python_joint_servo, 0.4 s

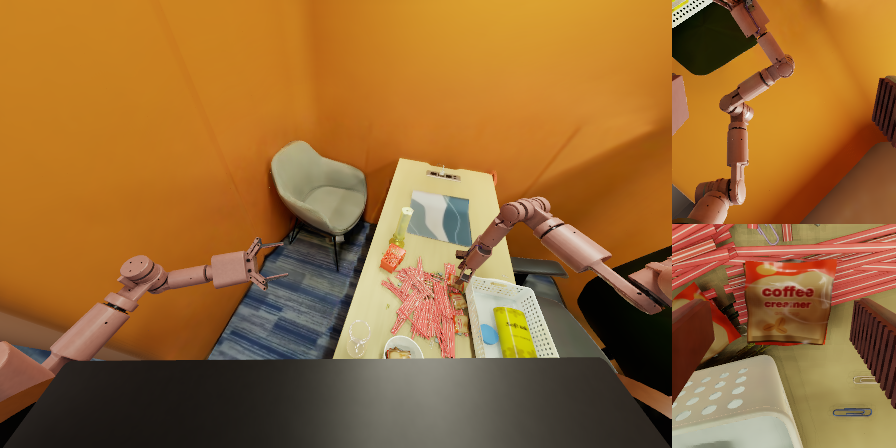R joints -67 48 75 -76 53 89 -45, 476 -468 69, 1 1 -100, 87 -50 0, 64. L joints -81 -85 94 -106 -101 58 -59, 408 140 284, 22 -98 0, 80 18 57, 81. Torso joints 188. Base. Camera 60 0 795, 69 0 -73, -1 -100 0
right.servo_j([-1.170, 0.839, 1.309, -1.323, 0.928, 1.561, -0.784])
right.gripper.move(0.064)
left.servo_j([-1.405, -1.488, 1.634, -1.843, -1.765, 1.016, -1.024])
left.gripper.move(0.081)
torso.move(0.188)
base.move(0.000, 0.000, 0.000)

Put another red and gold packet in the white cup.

right.servo_j([-1.150, 0.861, 1.292, -1.294, 0.893, 1.559, -0.788])
right.gripper.move(0.066)
